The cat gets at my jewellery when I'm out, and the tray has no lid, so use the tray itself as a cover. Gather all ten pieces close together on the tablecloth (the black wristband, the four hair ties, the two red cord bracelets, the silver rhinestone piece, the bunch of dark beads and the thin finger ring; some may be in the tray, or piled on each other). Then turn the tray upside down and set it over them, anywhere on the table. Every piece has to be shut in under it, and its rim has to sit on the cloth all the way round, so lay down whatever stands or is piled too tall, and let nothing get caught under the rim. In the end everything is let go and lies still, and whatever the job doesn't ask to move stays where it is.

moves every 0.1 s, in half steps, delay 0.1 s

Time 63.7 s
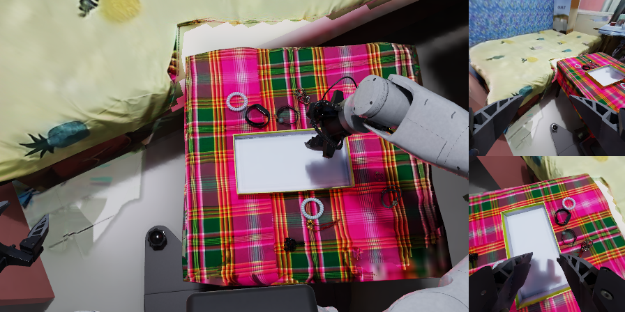C575 R543763333460591509523500597046e611666274 L400731285527557577595497468079e434705176

hold
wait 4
R495506493e500500500
R484524472499496496500e497502504
R470544439499492492500e491504509
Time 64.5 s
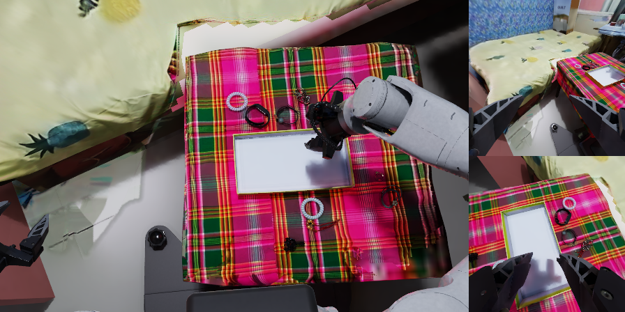C575 R543764332461592509522500597046e611666274 L400731285527557577595497468079e434705176

R455558405499486490500e488504514
R455564377496482488500e486506516
R461562358496482486500e484506518
R472554346496480486500e482504518
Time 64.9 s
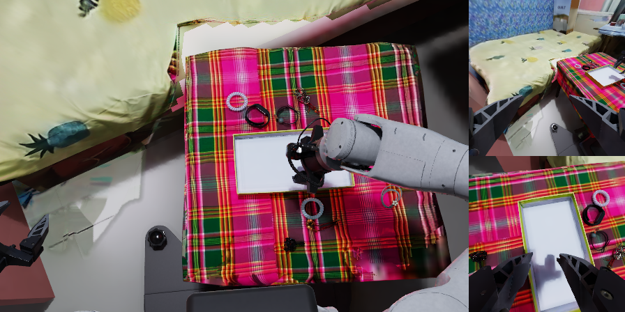C575 R536776313469595507514498599046e609666277 L400731285527557577595497468079e434705176

R483542343494478489500e482504518
R495528353494482489500e484502516
R502514375497484490500e486502514
R503506403497486494500e489502510
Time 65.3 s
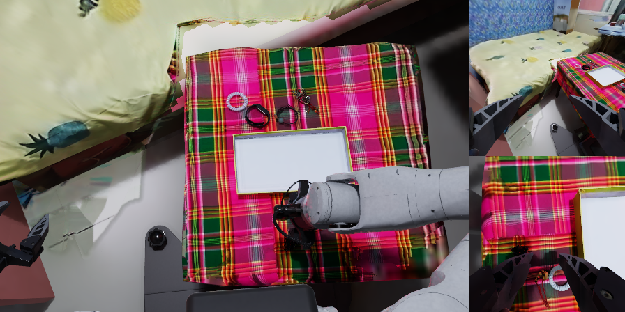C575 R533784284477597502500498600046e605667280 L400731285527557577595497468079e434705176

R504502441497492496500e493500507
R501500476e496500503
hold
hold
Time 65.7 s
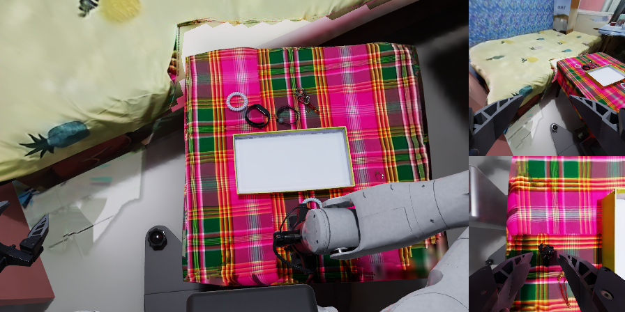C575 R534784273479598499495500600046e604668281 L400731285527557577595497468079e434705176

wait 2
R498512500
R496522499
R498522498
R496522499
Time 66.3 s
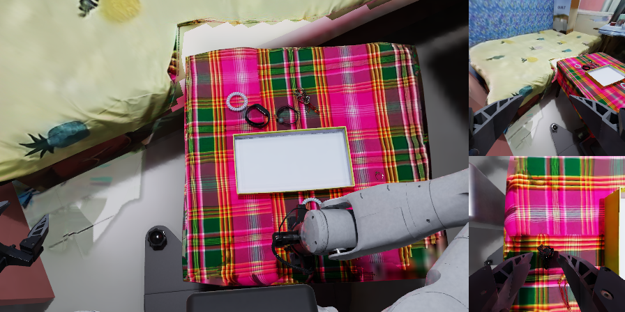C575 R534787273479598500495499600046e603669282 L400731285527557577595497468079e434705176

R494526501
R496522499
R496520499
R496522501
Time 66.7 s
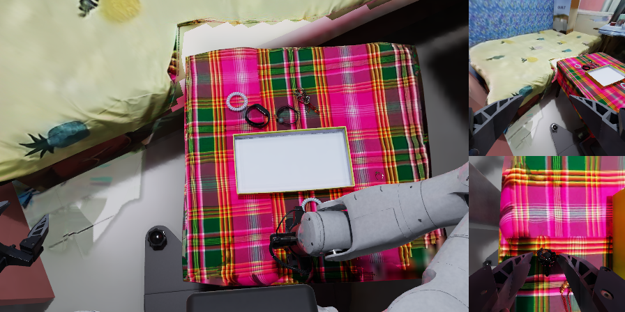C575 R533791273479598499495499600046e601672283 L400731285527557577595497468079e434705176

R496518501
R498514500
R498506500498500500472
R500502500500500500472
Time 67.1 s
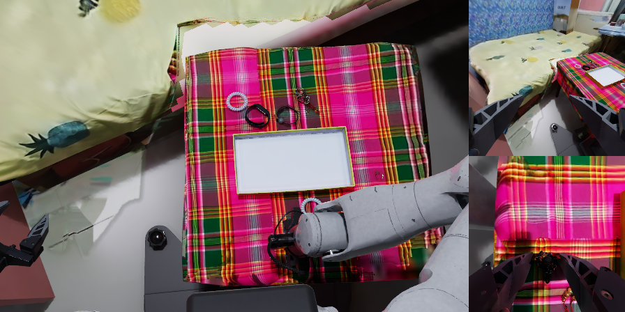C575 R532794273479598499495500600040e599674283 L400731285527557577595497468079e434705176

R500502502500502500484
R500500502500500500493
R500500502500500500493
R500500502500500500493
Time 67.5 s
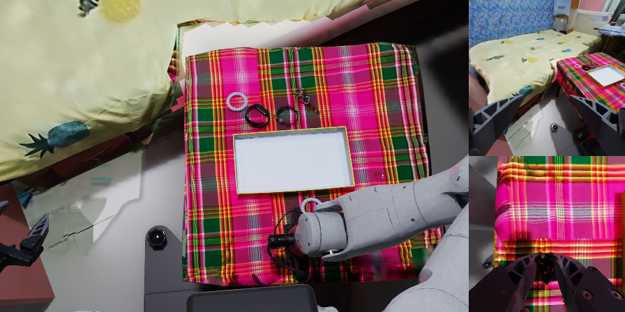C575 R532794273479598499495500600025e599674283 L400731285527557577595497468079e434705176

R500486502
R500470502
R486452532500512500490
R474440562500524500490
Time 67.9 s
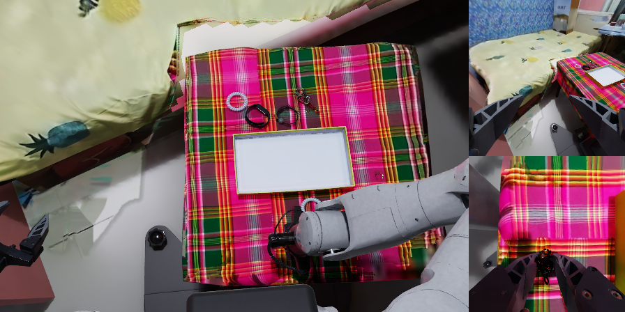C575 R532790274480598499497501600025e600672283 L400731285527557577595497468079e434705176

R464432581504526503504
R464432579502526502500
R466434579502526502490
R465434583504526501490
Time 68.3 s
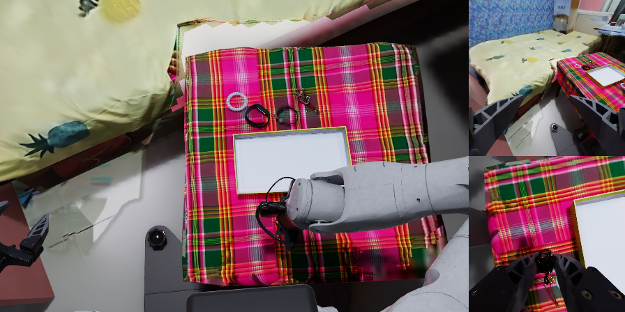C575 R526778287480598502516501599025e601667284 L400731285527557577595497468079e434705176

R468434581502528502504e481464523
R464434581504526501500e473456528
R481460557506512499490
R493486521
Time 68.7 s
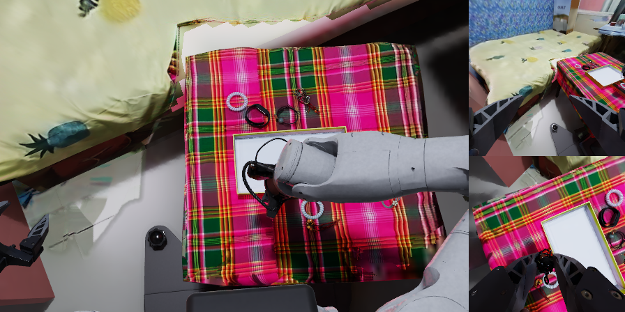C575 R520765302481598507535500594025e599662287 L400731285527557577595497468079e434705176

R502498500500500500504
R502500500
R500500500500500500490
hold
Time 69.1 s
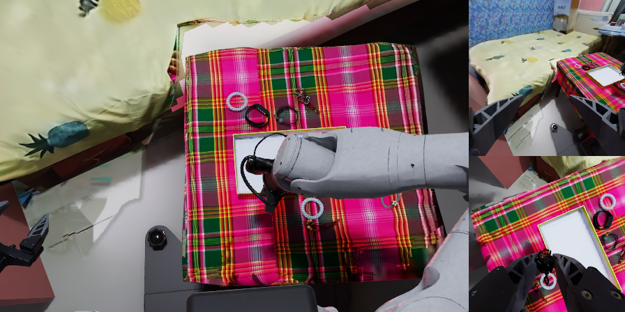C575 R519764304480598508535500594025e598661287 L400731285527557577595497468079e434705176

R501504504500500498504e496500503
R500512514498502498500e487502510
R498526531496506497490e474506518
R496538547495508495490e461510525
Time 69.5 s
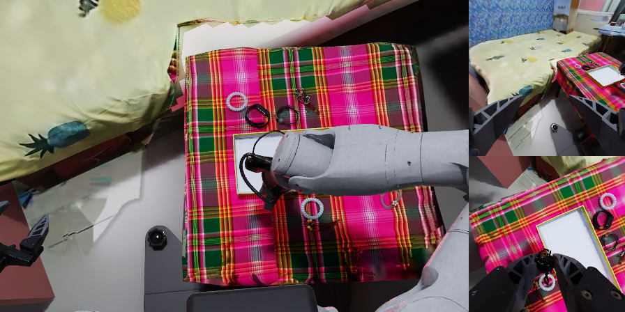C575 R519766306481598507536500593025e596662289 L400731285527557577595497468079e434705176

R492546560495508495504e449512529
R487548570495508495500e440514532
R482546579497510496490e432516531
R477542584499510496490e427516528
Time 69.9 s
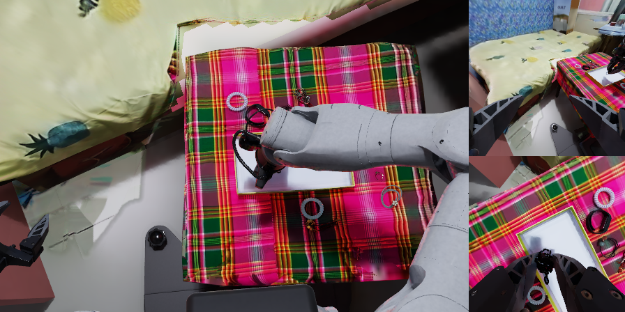C575 R516774319485599504541502591025e585664295 L400731285527557577595497468079e434705176

R471536587500508498504e423518524
R461526586502508500500e422518520
R461518584506508501490e423516514
R455510575504506503490e429514509
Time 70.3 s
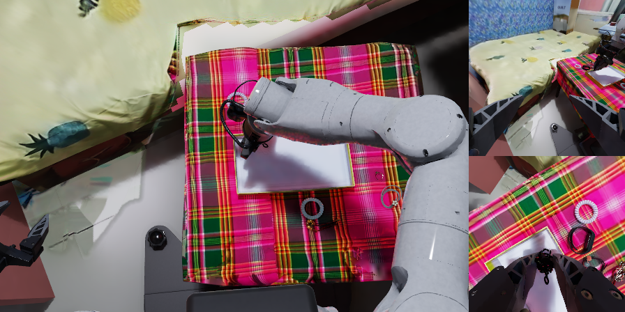C575 R509780337485599506547502588025e570667299 L400731285527557577595497468079e434705176

R458502566504506503504e436514504
R461498558506504503500e446512503
R471498538504502503490e460510499
R483500522e476506499
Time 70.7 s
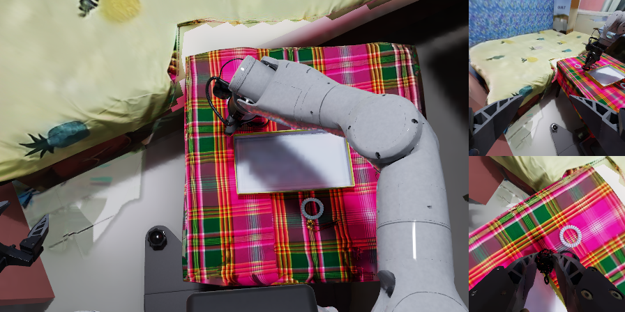C575 R501780349482598510549500587025e558669301 L400731285527557577595497468079e434705176

R495502507500502500504e490504499
hold
R500502498500500500490
hold
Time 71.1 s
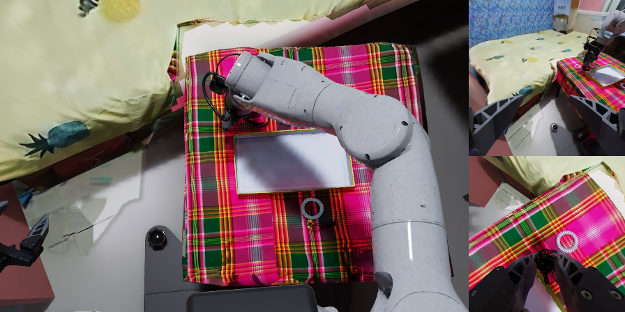C575 R500780352482598511550499587025e556669301 L400731285527557577595497468079e434705176

R499502496498500500504
hold
R500502500500500500490
hold
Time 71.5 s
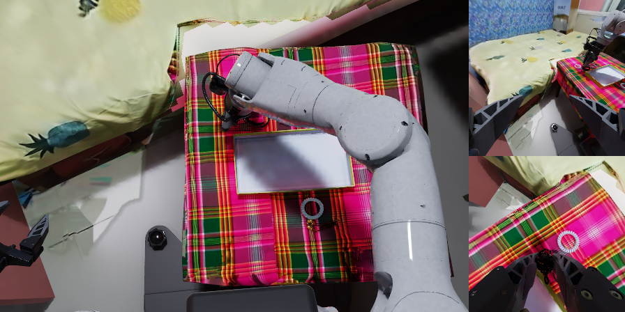C575 R499780351482598510550500587025e556670301 L400731285527557577595497468079e434705176

R500500500500500500504
hold
R503510504500510500490
R503520508500522500490
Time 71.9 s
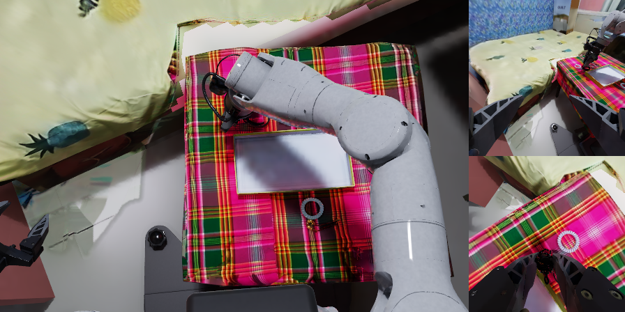C575 R500780351482598511551500586025e555670300 L400731285527557577595497468079e434705176

R500528502500514500504
R496528497
R498526498498500500490
R500528500
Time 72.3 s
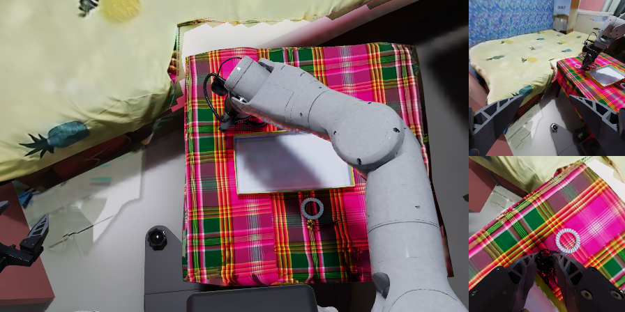C575 R500785352483598512558500582025e554675299 L400731285527557577595497468079e434705176

R500530500500500500504
R500528498
R502524498500500500490
R502522500
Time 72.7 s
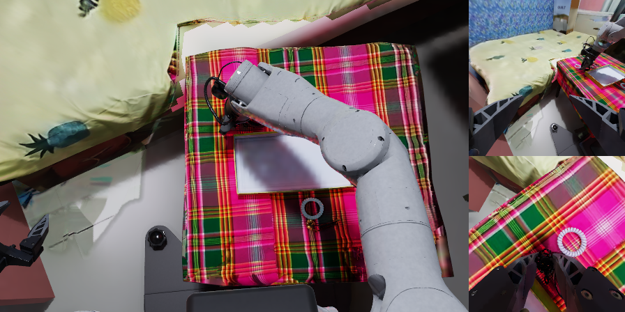C575 R500791352483598512558500582025e550679298 L400731285527557577595497468079e434705176

R500516498500500500504
R500512498
R500506500500500500514
R500502500500500500513
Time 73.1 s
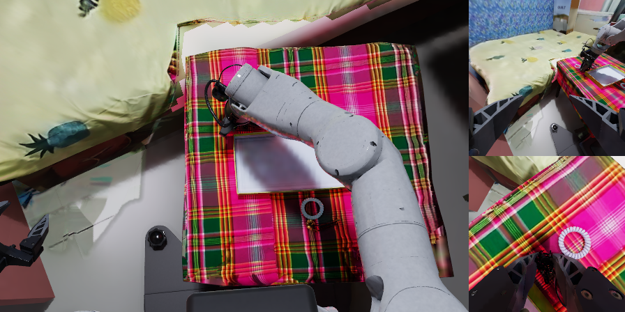C575 R500794352483598512558500582027e549681297 L400731285527557577595497468079e434705176

R500500500500500500508
hold
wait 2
R500462498
R500424498
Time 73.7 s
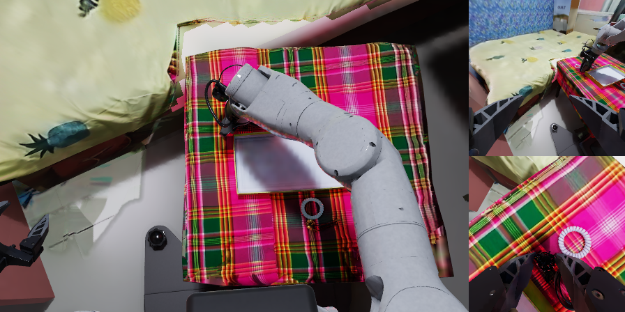C575 R500793352484598512558500582037e551680297 L400731285527557577595497468079e434705176

R518410483507512507489
R541418460512526513489
R552428437510530517494e643448483
R548426439512530517500e627454469
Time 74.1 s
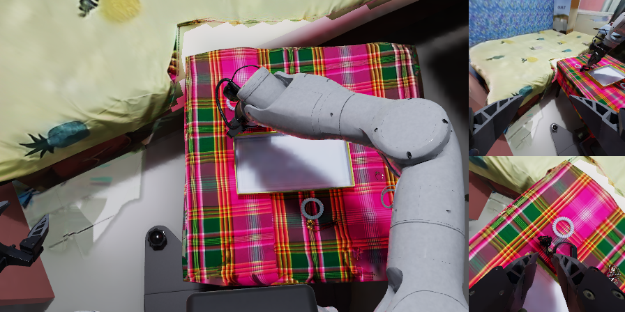C575 R506778346481596520568498573027e571669298 L400731285527557577595497468079e434705176

R554428438512528513500
R552428437512528515500
R527454462507516509500
R504484487
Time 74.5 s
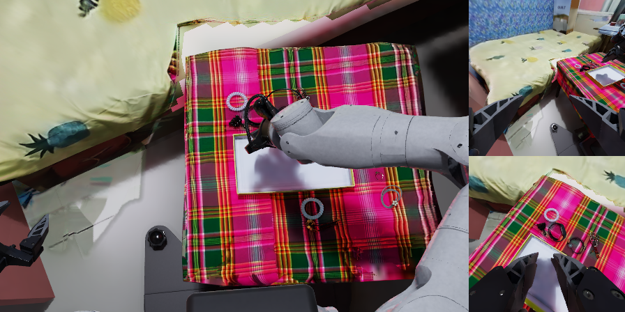C575 R517765335478592533582499557027e592663291 L400731285527557577595497468079e434705176

R496494503
R498496502
R498496502
R498496502
R498496502
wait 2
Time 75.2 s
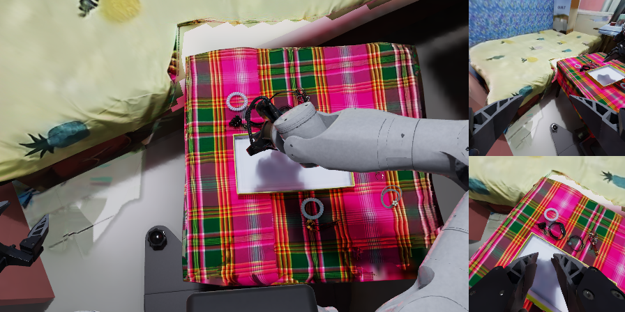C575 R518764334478592533582499557027e595662290 L400731285527557577595497468079e434705176

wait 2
R515508494e509500495
R556530480501502496500e530500480
R607560454505502491500e551502461
R636578415503502492500e569502440
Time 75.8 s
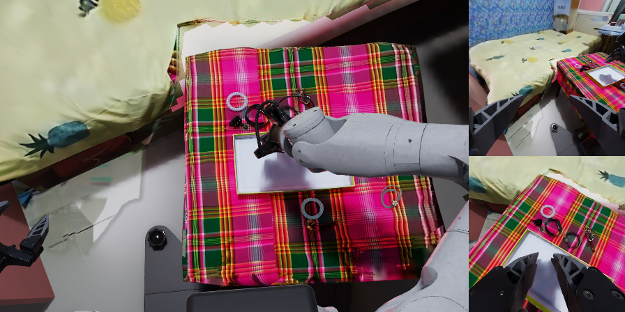C575 R525767332479591536583497556027e599662286 L400731285527557577595497468079e434705176

R641582374497500494500e575502426
R620570353492500499500e572500418
R589552347490502503500e560500421
R557532369493502507500e546498433
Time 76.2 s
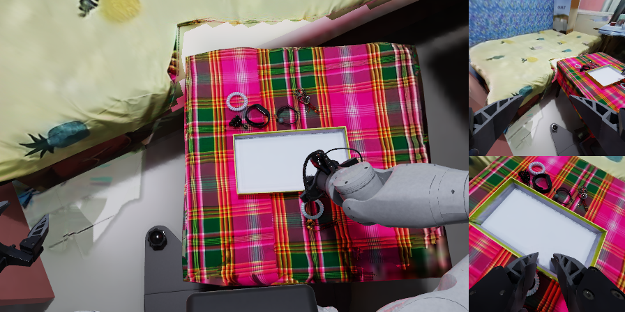C575 R549780310480591537582495557027e612662273 L400731285527557577595497468079e434705176

R530518409493502505500e526498456
R513508460e510500483
R503502490
R501504496
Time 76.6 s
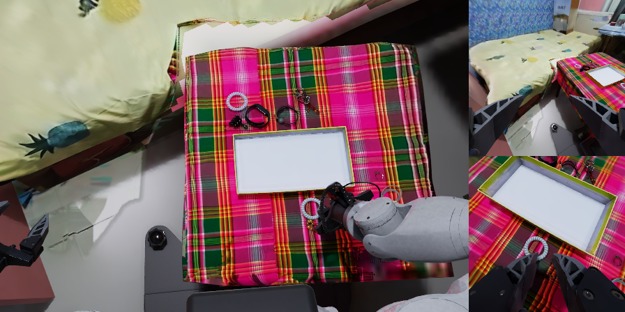C575 R554783295477591534583500556027e617662265 L400731285527557577595497468079e434705176

R501504496
R501504496
R504502497
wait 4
R499512504
R495522509
R491522507
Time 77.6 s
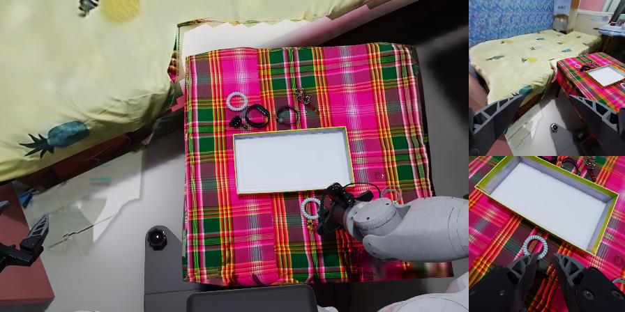C575 R555785295478591534583499556027e617663266 L400731285527557577595497468079e434705176

R491524507
R491526509
R493522509
R493520507
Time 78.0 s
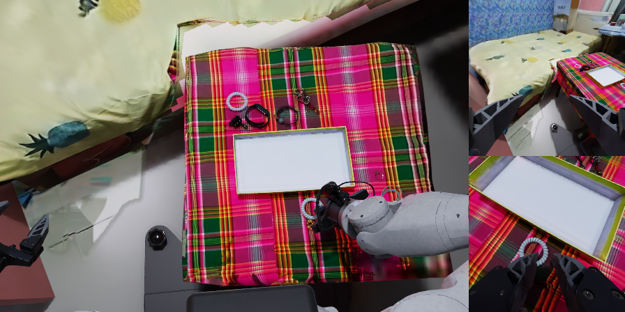C575 R554790297478591534583499556027e613666271 L400731285527557577595497468079e434705176

R491522507
R493518507
R495512505
R496504503500500502473
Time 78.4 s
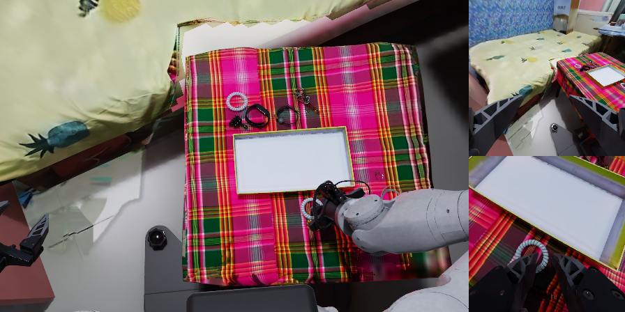C575 R553794298478592534583499556027e611668273 L400731285527557577595497468079e434705176

R496500501500500502473
R498500502500500500488
R498500502500500500494
R498500502500500500494
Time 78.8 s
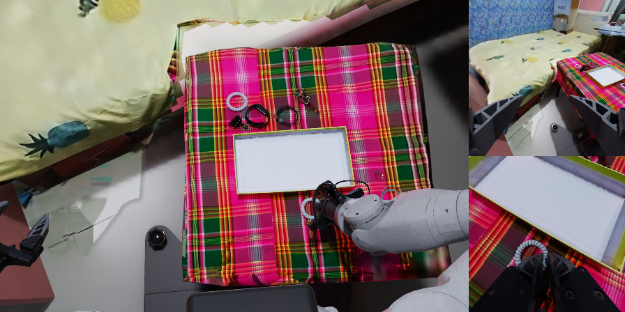C575 R552794298477591533583500556007e611668273 L400731285527557577595497468079e434705176

R498500502500500500494
R498462502
R498424502
R485416536
R477426568
R471428585504498503494
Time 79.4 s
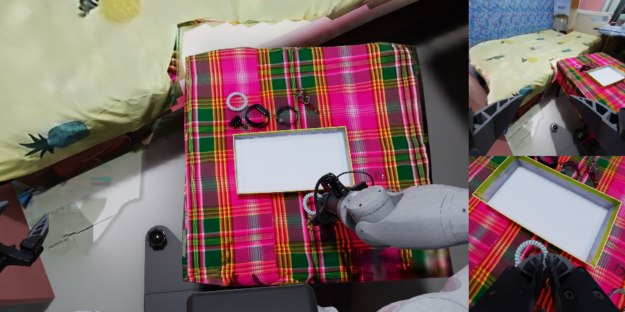C575 R551782302478592532583500556007e615662270 L400731285527557577595497468079e434705176

R471428585504496501494
R481456553
R491482525
hold
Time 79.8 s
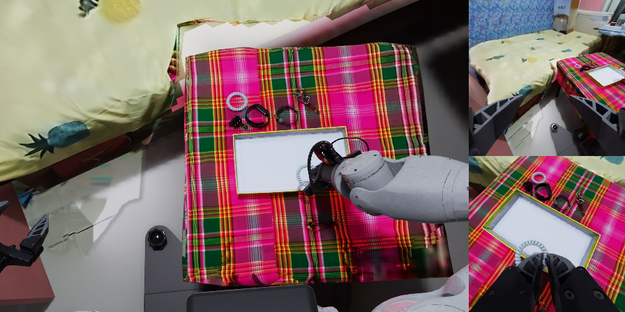C575 R547772314477591534582500557007e614657271 L400731285527557577595497468079e434705176

hold
R501500504e498500502
R503506522502498498494e493502509
R504510546503494496494e487508520
R503514566505492493494e477512527
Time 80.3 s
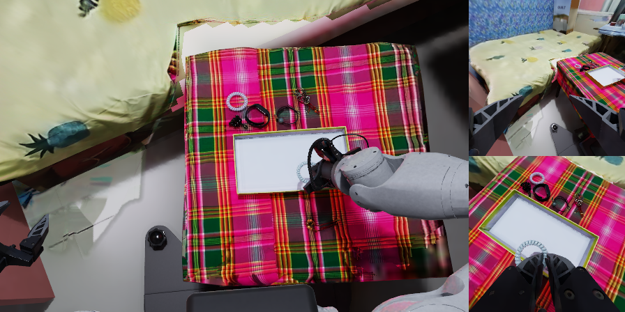C575 R548773317478591534581498558007e613658273 L400731285527557577595497468079e434705176

R501516585507492493494e470518534
R494518596507492493494e463524539
R488518605507492493494e457530542
R478516608507494495494e451534543
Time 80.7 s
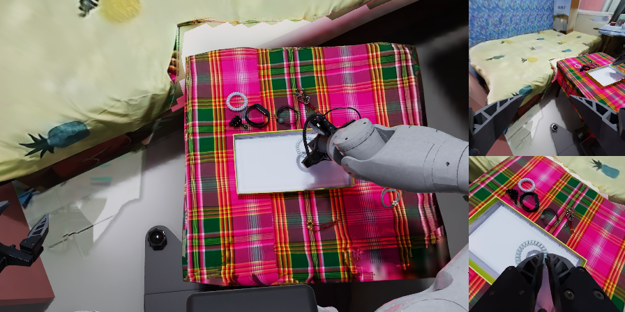C575 R547776335480591536577492563007e606661280 L400731285527557577595497468079e434705176

R470516607506496497494e447540539
R463516600e442544536
R459516588502502502494e440546532
R458518576501504504494e441548526
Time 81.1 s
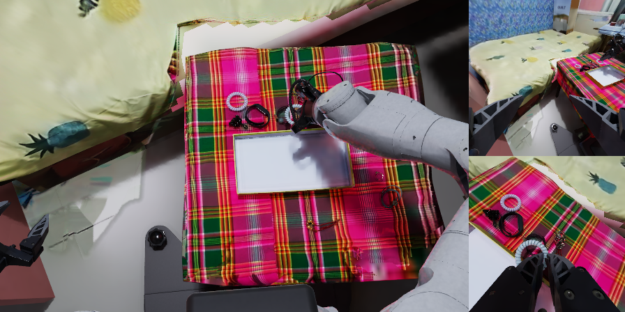C575 R541779357481590539575488565007e595669288 L400731285527557577595497468079e434705176

R458522560495506507494e440548520
R460524546493508507494e441548514
R466526533493508507494e447544509
R470528518493510507494e454538504
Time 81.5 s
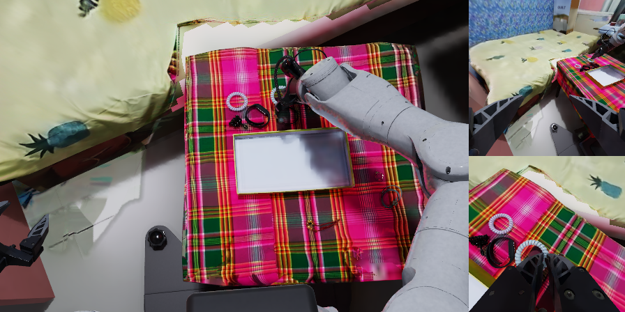C575 R533782369478590537578494562007e584678292 L400731285527557577595497468079e434705176

R479526509493508505494e462532501
R482520502493506505494e472524500
R490512501496504503494e482514500
R496506501e492506499
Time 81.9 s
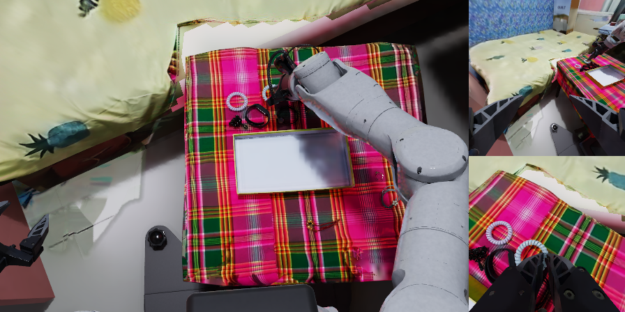C575 R529787371477591534582499558007e577684292 L400731285527557577595497468079e434705176

hold
hold
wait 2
R498510498
R498520498
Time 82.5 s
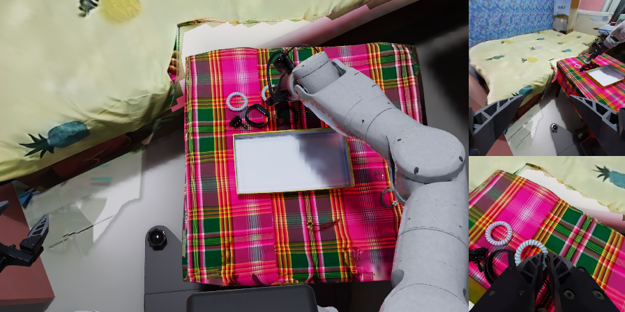C575 R529787371477591534582499558007e575685292 L400731285527557577595497468079e434705176

R500528498
R502532498
R504522497
R502512498
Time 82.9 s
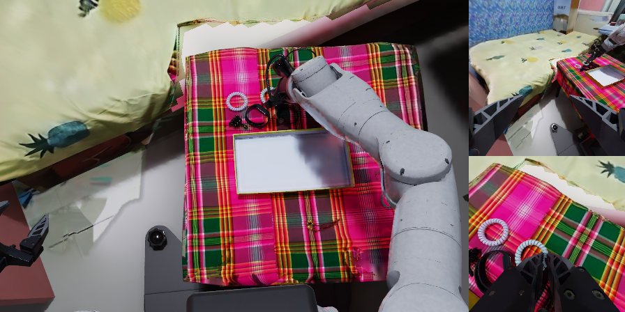C575 R528792371477591534582500558007e572687292 L400731285527557577595497468079e434705176

R502508500
R500506500500500500514
R502504500500500500513
R502502500500500500509
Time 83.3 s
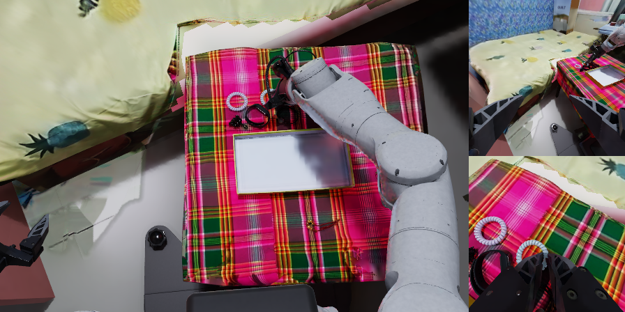C575 R529793371477591534582500557013e571688292 L400731285527557577595497468079e434705176

hold
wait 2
R500486498
R500470500
R504454483500490502524
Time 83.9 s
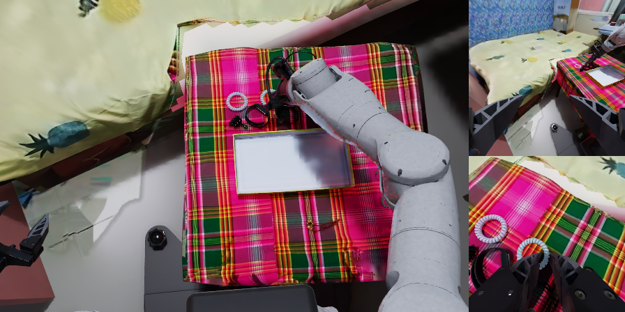C575 R529792370477592533582500558018e575686291 L400731285527557577595497468079e434705176

R509448462500480502524
R520452451500476500512
R516452450500476500500
R516450450502476500500
